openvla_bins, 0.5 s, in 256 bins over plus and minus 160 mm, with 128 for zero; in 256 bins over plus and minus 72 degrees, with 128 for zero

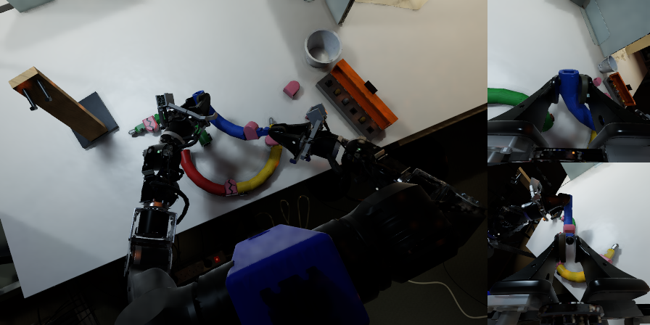R 73 -74 786, -90 -32 31, 44 -56 70, 12. L -108 -153 828, 32 -74 59, 84 -6 -54, 30. Camera 919, 0 -16 -99

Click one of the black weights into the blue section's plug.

128 128 128 128 128 128 0 124 128 129 128 128 128 0
